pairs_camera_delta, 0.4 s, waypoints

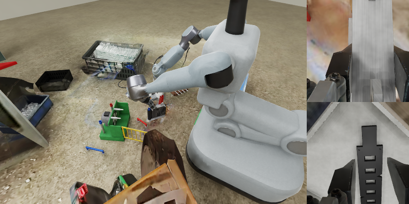R 22 -85 1537, -7 55 83, -92 29 -26, 30. L 27 50 1331, 53 42 73, 37 66 -65, 29. Camera 1090, 0 -70 -71

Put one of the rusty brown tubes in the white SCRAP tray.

R: position x=+0 y=-26 z=-28 rotation rx=-0.1 ry=-0.3 rz=+0.6 grip=+1 | L: position x=+0 y=+0 z=+0 rotation rx=+0.0 ry=+0.0 rz=+0.1 grip=-29
